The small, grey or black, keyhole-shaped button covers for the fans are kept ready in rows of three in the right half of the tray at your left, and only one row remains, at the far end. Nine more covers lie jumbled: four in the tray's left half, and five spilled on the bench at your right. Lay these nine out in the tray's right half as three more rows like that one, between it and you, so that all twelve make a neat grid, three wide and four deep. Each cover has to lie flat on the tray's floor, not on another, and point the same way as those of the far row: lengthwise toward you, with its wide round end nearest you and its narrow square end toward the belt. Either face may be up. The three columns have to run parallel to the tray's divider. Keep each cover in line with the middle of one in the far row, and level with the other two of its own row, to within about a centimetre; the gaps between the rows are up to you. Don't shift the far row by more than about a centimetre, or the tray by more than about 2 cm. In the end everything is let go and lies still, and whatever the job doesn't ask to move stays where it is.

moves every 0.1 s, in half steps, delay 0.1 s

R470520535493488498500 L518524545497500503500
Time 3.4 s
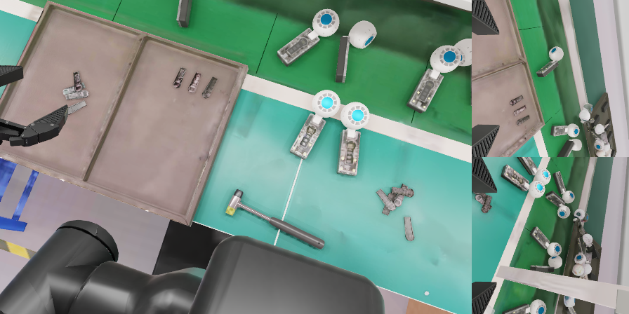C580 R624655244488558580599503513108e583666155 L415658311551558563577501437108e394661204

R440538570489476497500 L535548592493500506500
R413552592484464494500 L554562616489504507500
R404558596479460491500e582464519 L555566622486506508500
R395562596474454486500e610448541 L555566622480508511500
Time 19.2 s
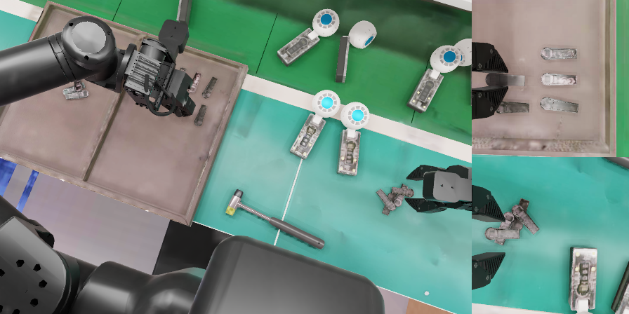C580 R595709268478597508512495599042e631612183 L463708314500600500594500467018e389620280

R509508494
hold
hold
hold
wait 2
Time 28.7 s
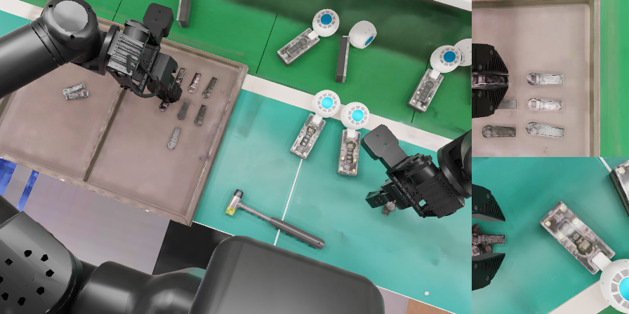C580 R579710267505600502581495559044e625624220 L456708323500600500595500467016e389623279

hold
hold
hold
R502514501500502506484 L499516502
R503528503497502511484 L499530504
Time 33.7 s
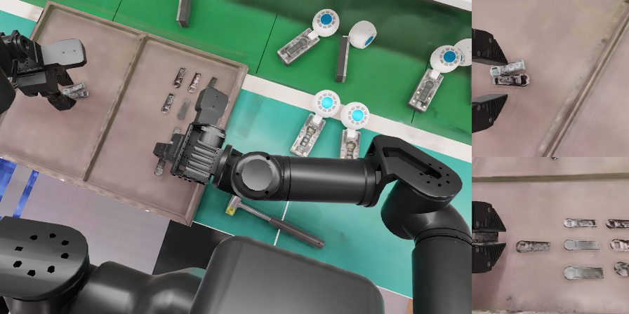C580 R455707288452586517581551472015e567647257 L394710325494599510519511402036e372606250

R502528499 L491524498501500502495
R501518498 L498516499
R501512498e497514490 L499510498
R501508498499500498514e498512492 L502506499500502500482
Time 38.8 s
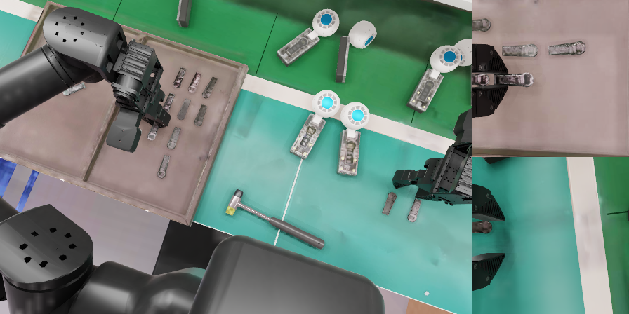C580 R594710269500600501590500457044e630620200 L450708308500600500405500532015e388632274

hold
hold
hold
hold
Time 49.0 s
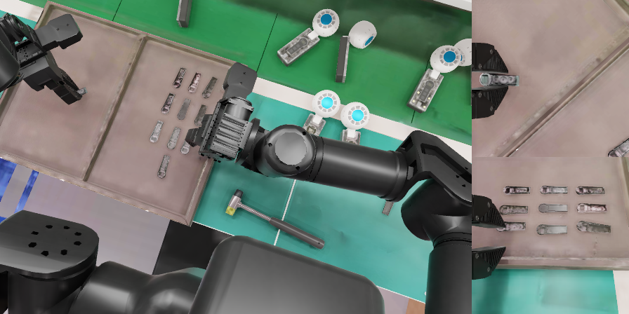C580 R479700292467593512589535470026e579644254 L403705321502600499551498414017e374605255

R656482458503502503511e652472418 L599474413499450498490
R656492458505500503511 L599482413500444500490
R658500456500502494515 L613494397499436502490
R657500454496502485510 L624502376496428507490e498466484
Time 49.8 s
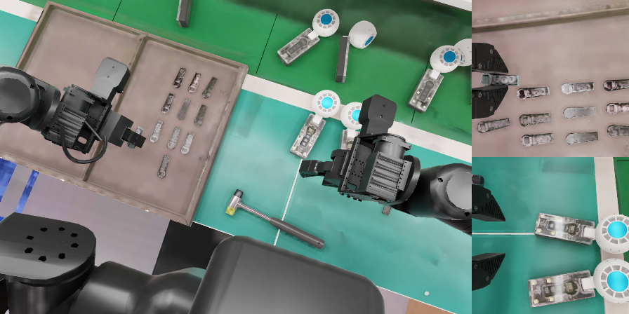C580 R542697273480598508592522469044e623628220 L439705292503600504592499461018e373602252

R650512458489518474500 L519518462494496502490
R646526459490520478500 L505504495
R628548461491512484500 L499498504
R611562466494506491500 L499498504
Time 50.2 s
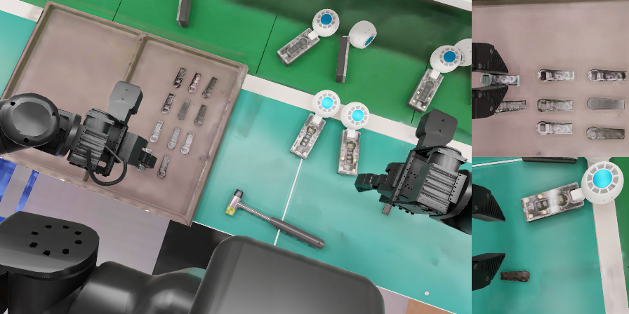C580 R573700265497600503591504458044e629621204 L443708284500600499595499467018e373603253

R572556475495502497500 L497498505
R545546482 L497498505
R516526491 L499498504
R507508494 L499498504
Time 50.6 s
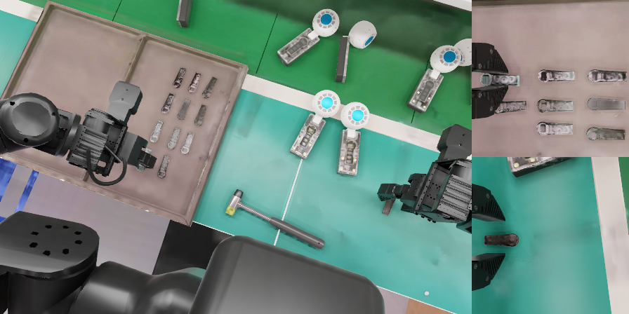C580 R586710261499600501590501457044e630619197 L443708284500600499594499467018e373603253

hold
hold
hold
hold
R499516498499500498486 L500514500
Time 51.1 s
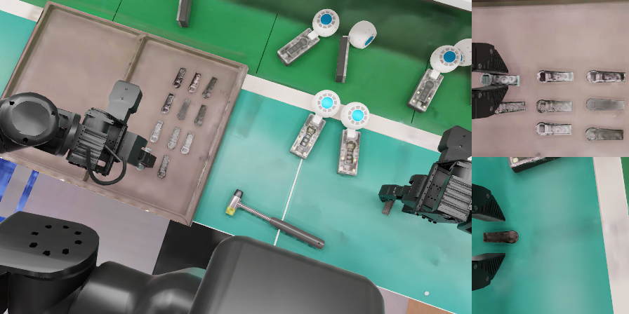C580 R586710261499600500590501456044e630619196 L443708284500600500594500467018e373603253

R499530498499500498486 L502528499500498500490
R495532497500498500490 L502532493
R498526499 L502528493
R498518499 L501518496
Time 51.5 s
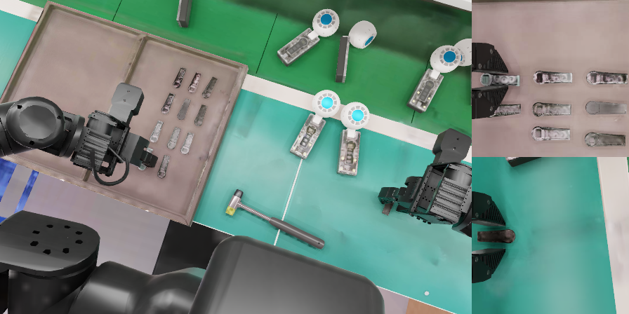C580 R586715261501600501590500457032e630620197 L443712285500600501595500468018e373605254

R498512499 L501512496
R498506501498500501478 L501506496500498500514
R498502501500500500478 L503504495500500500508
R502504499500500500484 L502502493498500501505
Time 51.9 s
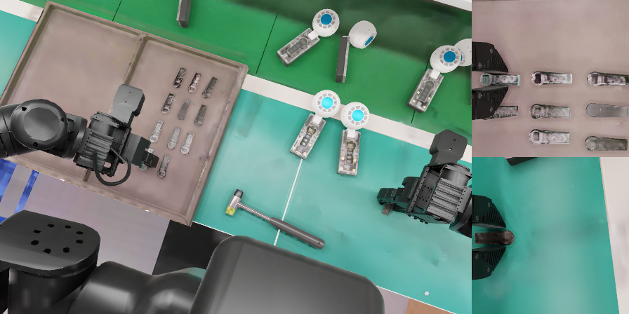C580 R586717261500600501590500457022e630621198 L443714285500600501595500468022e373607255

R503504497500500500492 L500502494
R503504497498502501492 L501502496
R503504497498502499492
R501482498 L499480498
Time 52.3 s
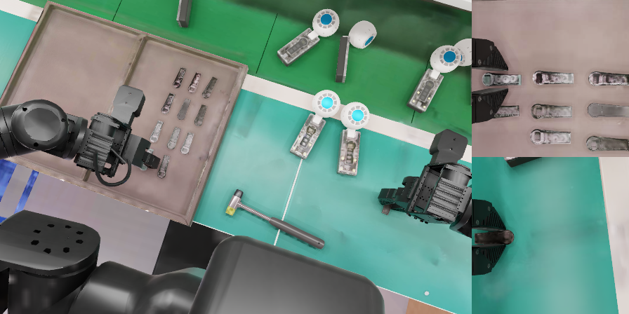C580 R586716261500600501590501457019e630621198 L443714285500600500595500469025e373606254

R498462499 L499458498
R467430509505500505490 L479426520
R442408516508500508490 L461404531
R402418520513488511490 L424412564
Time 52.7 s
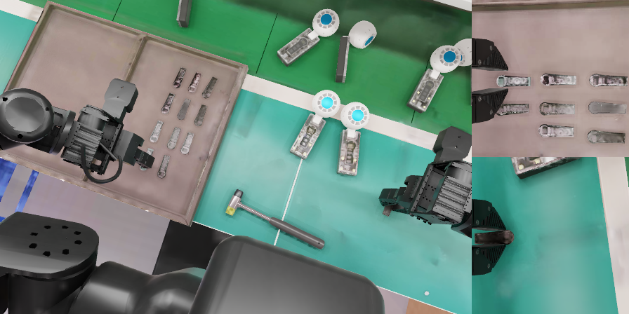C580 R582707261498600500590502456019e630620198 L440704284500600498595499468025e373600251

R374438525516480514490 L396430584e506440469
R363464520518448514490 L375460596e505464488
R371482520523422510490 L368484593
R377492521524410506490e468546589 L385496581
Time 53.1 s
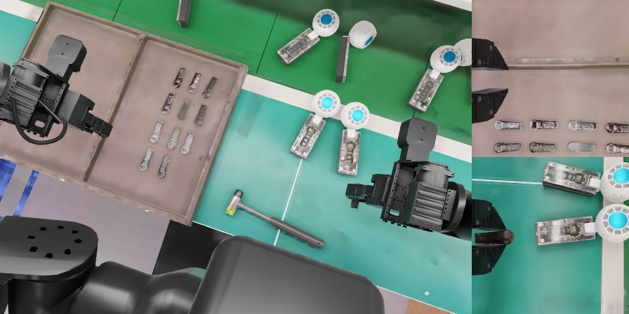C580 R557697265488599510597514483019e628622207 L418692300500600499594500467025e373591246

R383496519525404502490e457548601 L402496574
R383496519530404504490 L432496554
R389494517535404507490 L458496536e505496511
R395492518539404506490 L482496517e506482507
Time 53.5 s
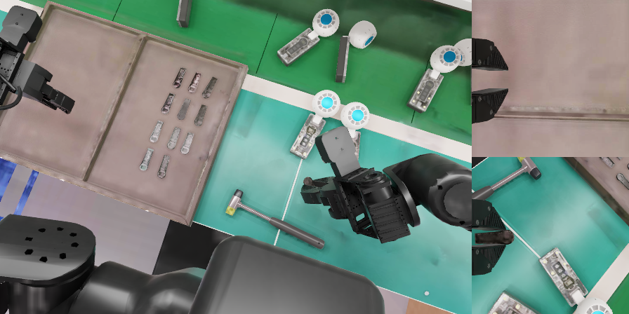C580 R533697268475595517584513553019e621630224 L401692312500600499595500468025e373596249

R399492519543406505490 L491498505
R396492515544406501490e448542547
R393492512547406498490e462504550
R385492510546400488490
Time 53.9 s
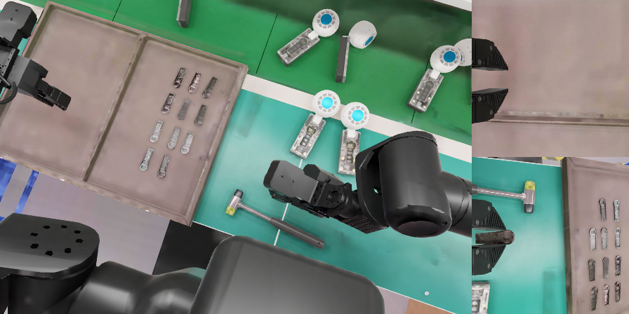C580 R514697272460589523534491594019e611634236 L399692313500600499595500468025e374594250

R377494506550386476490e438408608 Le504480501
R367496505551376466490e399372635 Le507476502
R369504504548372456490e366348635
R376520508543378453490e342358615
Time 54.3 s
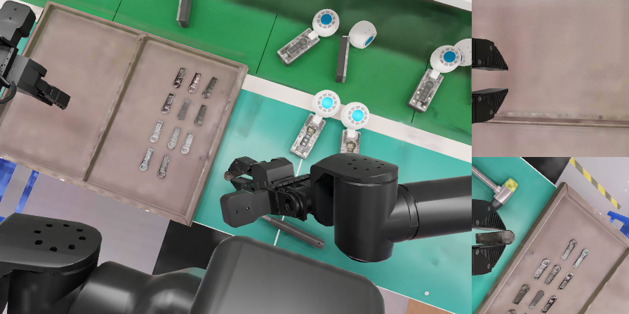C580 R491695275455587519470465589019e599623252 L399692314500600500595500469025e374592250

R393534518534398458490e342398575
R409540522521428470490
R414540521515444479490
R438536515507468488490e453600502 Le507480502
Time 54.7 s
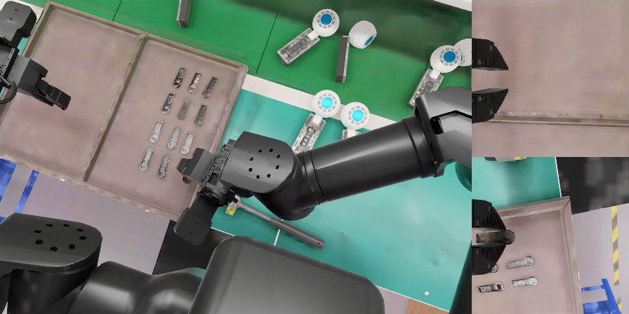C580 R469701277468594512414466539018e572607267 L399692313500600500595500469025e374592250

R455534502497492497490e484630488 Le507478502
R471518491
R485504492
R494496500
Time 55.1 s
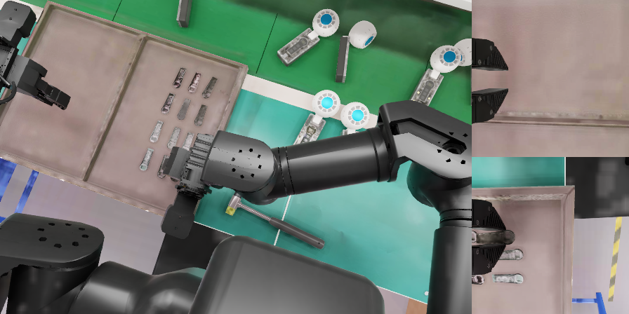C580 R462707278471595510410469531018e566624266 L399692314500600500595500469025e375589251

R496496501
R498496499
R498496499
hold
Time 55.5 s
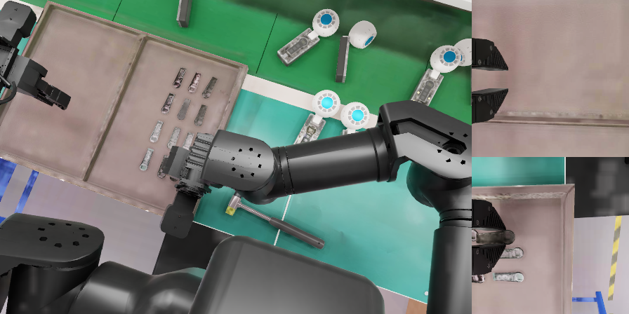C580 R461706278471595510410469531018e566624266 L399692314500600500595500469025e375589251

hold
hold
R501514502
R501528502
R502532501
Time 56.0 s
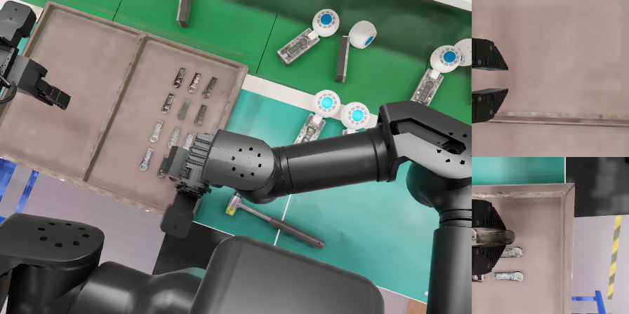C580 R461707279470595510410469531018e566625266 L399692314500600500595500469025e375589251

R501528498e503542487
R500520500e505544486
R499514498
R500504500500502500514
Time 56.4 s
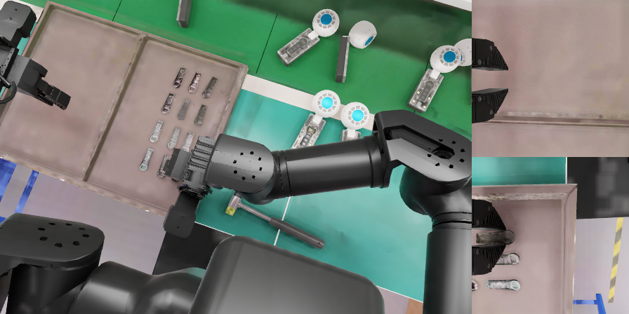C580 R461712278471595510410469531018e567630265 L399692314500600500595500469025e375589251

R501502502500502500509
R500502500500502500506
hold
hold
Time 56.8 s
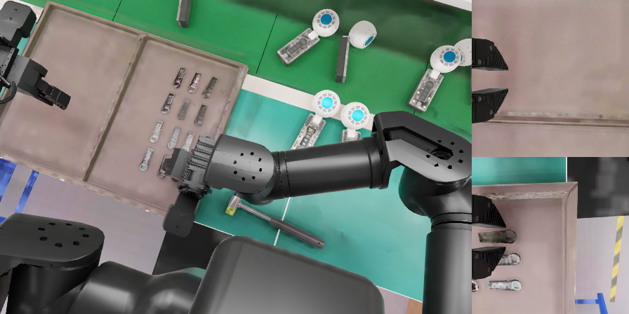C580 R461713279471595510410469532026e567631264 L399692314500600500595500469025e375589251

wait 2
R502480499
R504460499
R529430500499500498500e536492496
R556412500499500496500e558486493
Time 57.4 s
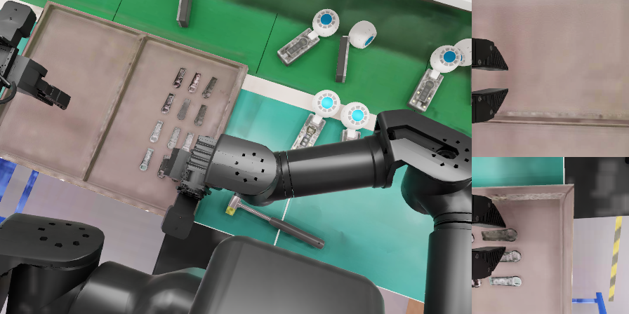C580 R463707278472595510410470532026e569629265 L399692314500600500595500469025e375589251

R593420498494502487500
R623436494491500473500
R638460496491500467500
R642478495491500467500e563468481
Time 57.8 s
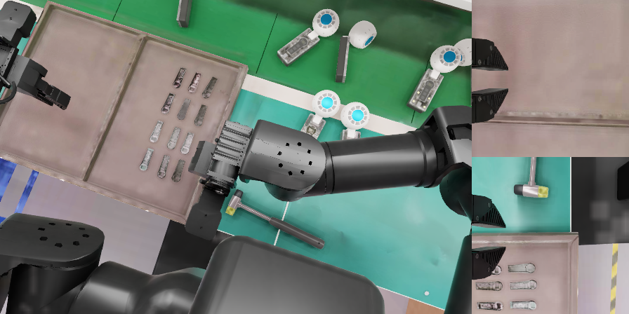C580 R484694276486599504407486533026e582623262 L399692314500600500595500469025e375589251

R649490493494502477500e591480459
R647496492497502490500
R636498490
R622500490
